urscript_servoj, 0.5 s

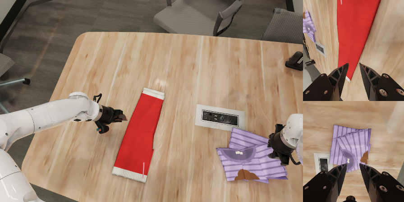R joints 48 -47 -90 -77 -136 13 -56, 419 -444 191, 0 0 -100, -100 -9 0, 34. L joints -11 -37 46 -91 26 -27 -7, 464 168 84, 24 -52 -82, -15 81 -56, 28. Camera 90 -53 1054, 45 10 -89, 21 -98 0
servoj([0.8319, -0.8248, -1.5751, -1.3508, -2.3661, 0.2345, -0.9851]) # right
rq_move(148) # right
servoj([-0.1873, -0.6414, 0.8000, -1.5865, 0.4588, -0.4729, -0.1185]) # left
rq_move(167) # left

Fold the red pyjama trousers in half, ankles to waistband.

rq_move(149) # right
servoj([-0.2857, -0.5774, 0.7975, -1.9944, 0.1172, -0.0091, -0.5182]) # left
rq_move(162) # left
